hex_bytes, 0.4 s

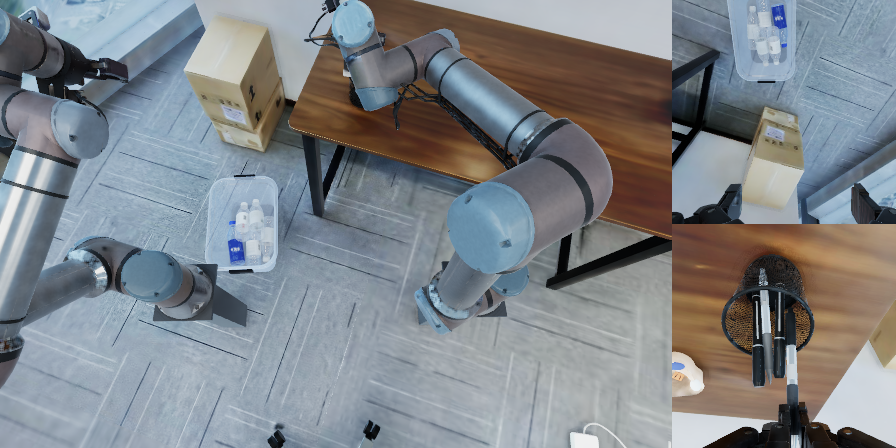R 59 731 776, 10 74 67, -99 0 14, 8. L -495 642 573, -1 87 49, -100 1 -3, 87. Camera 909, 0 94 35, 100 0 0

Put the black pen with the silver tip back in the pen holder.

8CD805892800800800FFF800800800800800800004
